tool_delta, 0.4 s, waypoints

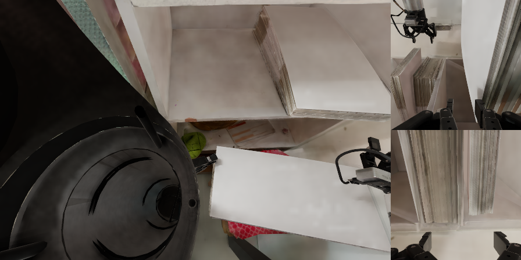R 530 316 163, 38 0 93, 0 -100 0, 87. L 74 502 137, 91 1 42, 0 100 -1, 35. Camera 410, 2 89 46, 100 -2 0

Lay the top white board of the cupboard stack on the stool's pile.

R506499524500500500501 L499468486500498500499
